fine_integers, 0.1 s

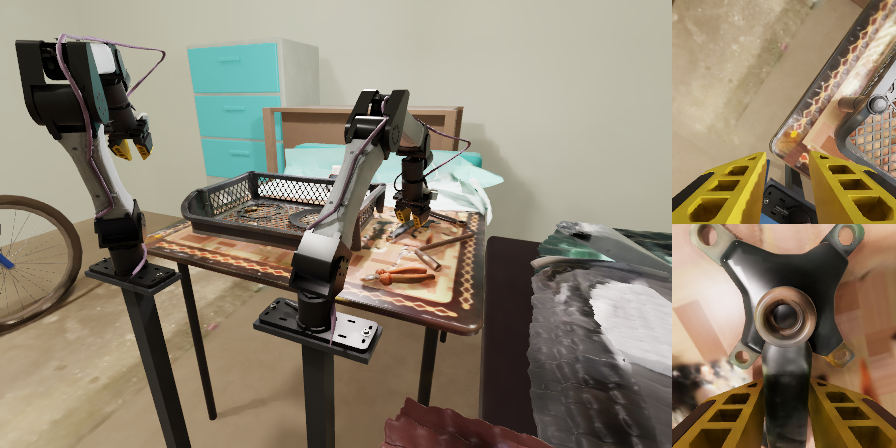R 487 -293 19, 14 -5 -99, -33 -94 0, 29. L 183 385 220, 30 20 -93, 57 -82 1, 31. Camera -414 -449 373, 85 37 -37, 40 -92 -1
48675,-29332,1940,30645,-5217,2245,2856,18256,38468,22018,-28524,-8988,-5423,3127

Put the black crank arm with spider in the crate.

48548,-29581,6505,30672,-5082,2560,0,18263,38472,22033,-28531,-8998,-5449,3163
